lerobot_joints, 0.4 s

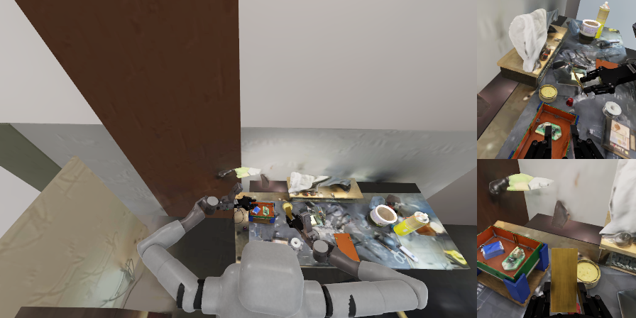R joints 44 82 -91 -123 64 -12 -26, 424 -212 122, 84 37 -39, 40 -92 -2, 35. L joints -59 53 74 -101 -68 16 -27, 456 4 213, 25 -91 -34, -94 -31 15, 23. Camera -63 66 1197, 65 3 -76, 4 -100 -1
{"right_j1.pos": 44.1, "right_j2.pos": 81.6, "right_j3.pos": -90.9, "right_j4.pos": -123.3, "right_j5.pos": 63.6, "right_j6.pos": -12.2, "right_j7.pos": -26.2, "right_grip.pos": 49, "left_j1.pos": -58.6, "left_j2.pos": 52.9, "left_j3.pos": 74.3, "left_j4.pos": -101.0, "left_j5.pos": -67.7, "left_j6.pos": 15.6, "left_j7.pos": -27.1, "left_grip.pos": 33}

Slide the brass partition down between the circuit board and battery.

{"right_j1.pos": 32.5, "right_j2.pos": 56.1, "right_j3.pos": -83.7, "right_j4.pos": -116.1, "right_j5.pos": 40.8, "right_j6.pos": -15.5, "right_j7.pos": -48.7, "right_grip.pos": 0, "left_j1.pos": -58.5, "left_j2.pos": 52.9, "left_j3.pos": 74.2, "left_j4.pos": -101.0, "left_j5.pos": -67.7, "left_j6.pos": 15.7, "left_j7.pos": -27.1, "left_grip.pos": 31}
